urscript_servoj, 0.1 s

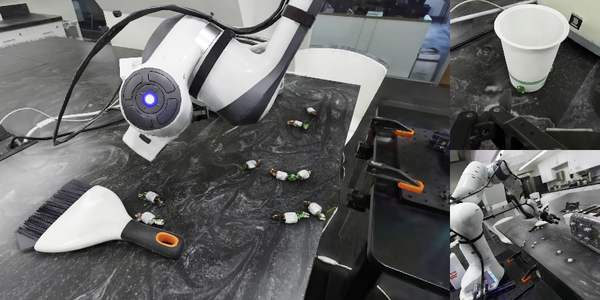R joints 27 47 1 -100 -74 119 -41, 651 131 75, 46 -71 -53, -83 -55 3, 88. Camera 305 581 385, 35 -73 -59, -90 -43 0
servoj([0.4677, 0.8170, 0.0157, -1.7377, -1.2997, 2.0798, -0.7239])
rq_move(1)

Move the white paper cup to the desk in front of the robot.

servoj([0.4763, 0.8282, -0.0104, -1.7585, -1.3947, 2.1363, -0.6696])
